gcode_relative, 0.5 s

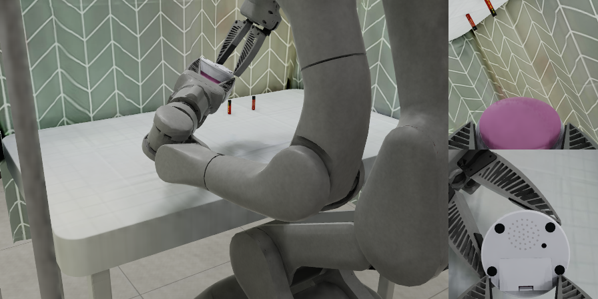R 471 5 197, 17 47 -87, 98 4 21, 59. L 468 51 183, 68 -72 13, 61 65 46, 80. Camera -476 648 427, 78 -52 -36, -55 -83 1

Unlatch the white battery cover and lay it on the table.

T1 G91 G1 X0.2 Y0.2 Z-1.5 A-0.1 B0.2 C0.2 S19.7
T2 G91 G1 X-0.4 Y-0.4 Z-0.8 A0.3 B0.1 C0.0 S40.2
